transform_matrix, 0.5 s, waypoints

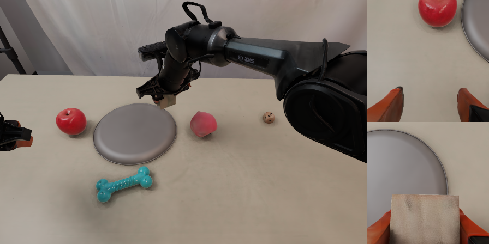R 444 40 137, 41 26 -88, 53 -85 0, 48. L 257 334 162, 50 0 -87, 0 -100 0, 50. Camera -16 -11 499, 70 -1 -71, 1 -100 2
right matrix: 0.743 0.533 0.405 0.444 0.468 -0.846 0.256 0.040 0.479 -0.001 -0.878 0.137; gripper: 0.048
left matrix: 0.868 -0.003 0.497 0.257 -0.003 -1.000 -0.002 0.334 0.497 0.000 -0.868 0.162; gripper: 0.050

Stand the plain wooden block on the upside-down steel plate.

right matrix: 0.678 0.643 0.357 0.426 0.569 -0.766 0.300 0.123 0.466 0.000 -0.885 0.067; gripper: 0.002
left matrix: 0.867 -0.002 0.498 0.257 -0.002 -1.000 -0.001 0.334 0.498 0.000 -0.867 0.162
